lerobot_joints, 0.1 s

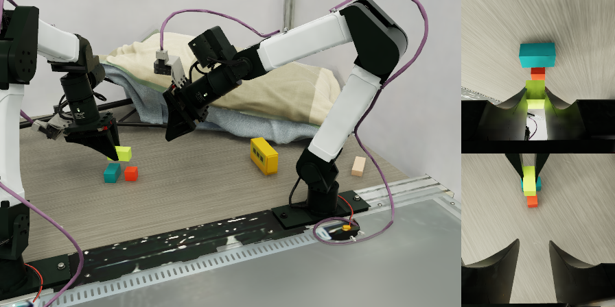R joints 42 68 42 -10 -14 -11, 230 -51 134, 41 71 -57, 87 -50 1, 47. L joints -28 111 85 -64 10 -91, 291 78 68, -9 -15 -99, 89 -45 -1, 24. Camera -699 160 580, 83 -31 -47, -35 -94 0
{"right_j1.pos": 41.9, "right_j2.pos": 67.9, "right_j3.pos": 41.7, "right_j4.pos": -9.9, "right_j5.pos": -13.9, "right_j6.pos": -11.4, "right_grip.pos": 54, "left_j1.pos": -28.1, "left_j2.pos": 111.2, "left_j3.pos": 85.1, "left_j4.pos": -63.7, "left_j5.pos": 10.0, "left_j6.pos": -91.2, "left_grip.pos": 27}

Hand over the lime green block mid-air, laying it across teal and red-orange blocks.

{"right_j1.pos": 41.8, "right_j2.pos": 68.2, "right_j3.pos": 40.9, "right_j4.pos": -11.5, "right_j5.pos": -14.8, "right_j6.pos": -11.3, "right_grip.pos": 55, "left_j1.pos": -27.7, "left_j2.pos": 113.6, "left_j3.pos": 83.8, "left_j4.pos": -59.9, "left_j5.pos": 9.8, "left_j6.pos": -91.2, "left_grip.pos": 15}
